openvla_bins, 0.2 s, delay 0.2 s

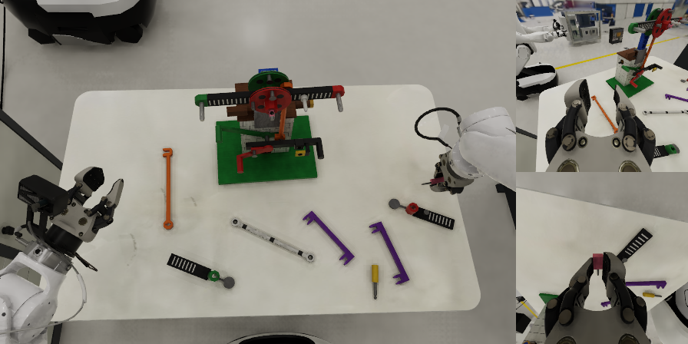R 424 20 886, 8 28 96, 16 94 -29, 15. L -269 13 686, 46 -80 39, 89 42 -18, 41. Camera 897, 0 -39 -92

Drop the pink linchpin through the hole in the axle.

108 124 109 144 135 107 0 128 128 128 128 128 128 80
